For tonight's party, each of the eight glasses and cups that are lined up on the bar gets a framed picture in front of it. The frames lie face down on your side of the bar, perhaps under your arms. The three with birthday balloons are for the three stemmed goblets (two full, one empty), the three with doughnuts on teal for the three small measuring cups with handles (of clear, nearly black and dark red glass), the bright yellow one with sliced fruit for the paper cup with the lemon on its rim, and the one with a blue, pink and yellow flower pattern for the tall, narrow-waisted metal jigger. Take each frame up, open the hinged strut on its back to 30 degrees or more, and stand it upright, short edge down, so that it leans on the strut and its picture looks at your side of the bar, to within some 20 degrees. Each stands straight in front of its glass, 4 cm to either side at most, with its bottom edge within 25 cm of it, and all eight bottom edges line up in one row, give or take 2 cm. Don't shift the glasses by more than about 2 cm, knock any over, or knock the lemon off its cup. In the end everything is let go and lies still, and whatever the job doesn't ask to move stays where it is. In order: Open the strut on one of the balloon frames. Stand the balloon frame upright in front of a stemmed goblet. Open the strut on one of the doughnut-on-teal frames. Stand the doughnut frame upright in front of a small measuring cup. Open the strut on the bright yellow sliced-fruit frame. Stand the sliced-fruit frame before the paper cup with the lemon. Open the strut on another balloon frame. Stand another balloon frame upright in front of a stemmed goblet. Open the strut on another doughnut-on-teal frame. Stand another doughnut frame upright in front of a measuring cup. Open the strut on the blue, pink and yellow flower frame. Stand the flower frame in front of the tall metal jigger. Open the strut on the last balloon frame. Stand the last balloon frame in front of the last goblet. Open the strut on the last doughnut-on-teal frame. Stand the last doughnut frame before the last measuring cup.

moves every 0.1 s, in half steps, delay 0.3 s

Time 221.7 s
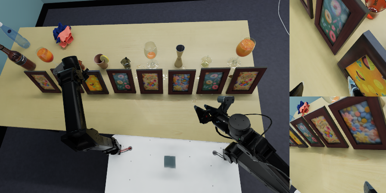C569 R537679298441536572569568523076 L383686336451583527560509579052

L554492486509536502500
L556494485511536502500
L556496485511538502500
L557496487511538502500
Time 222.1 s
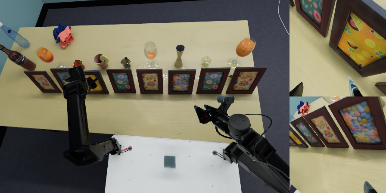C569 R537679298441536572569568523076 L393690330461585534575508566052

L554496486511538502500
L554498486510538500500
L551498488512536499500
L545496490511530502500
